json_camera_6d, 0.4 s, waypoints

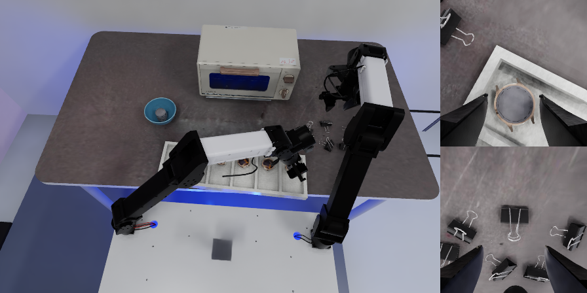R 414 -134 947, -2 48 87, 99 -8 6, 58. L 251 57 905, 42 29 86, 34 82 -45, 49. Camera 857, 2 -49 -87
{"right": {"position": [0.414, -0.134, 0.947], "rotation": [-0.102, -0.871, 0.480, 0.995, -0.081, 0.064], "gripper": 0.058}, "left": {"position": [0.251, 0.057, 0.905], "rotation": [0.838, -0.486, -0.249, 0.343, 0.823, -0.452], "gripper": 0.049}}

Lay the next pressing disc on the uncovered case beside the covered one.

{"right": {"position": [0.415, -0.134, 0.946], "rotation": [-0.101, -0.871, 0.480, 0.995, -0.081, 0.063], "gripper": 0.058}, "left": {"position": [0.251, 0.034, 0.862], "rotation": [0.840, -0.483, -0.246, 0.342, 0.824, -0.451], "gripper": 0.050}}
